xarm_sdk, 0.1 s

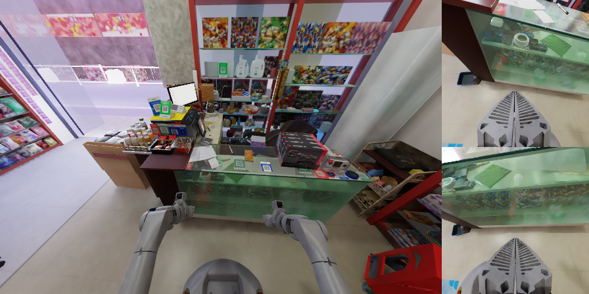R 438 -260 -76, 50 7 -86, -6 -99 -12, 0. L 478 204 -47, 54 -12 -83, 3 -99 16, 0. Base. Camera 63 23 743, 81 0 -58, 0 -100 1
right.set_servo_cartesian([438.4, -260.5, -75.9, -172.4, -29.3, -6.9])
right.set_gripper_position(0)
left.set_servo_cartesian([477.8, 204.2, -47.4, 169.2, -32.2, 7.6])
left.set_gripper_position(0)
base.move(0.0, 0.0, 0.0)

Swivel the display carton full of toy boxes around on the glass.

right.set_servo_cartesian([437.4, -269.5, -68.6, -170.6, -29.0, -9.0])
left.set_servo_cartesian([481.3, 199.1, -37.1, 166.7, -32.2, 9.4])
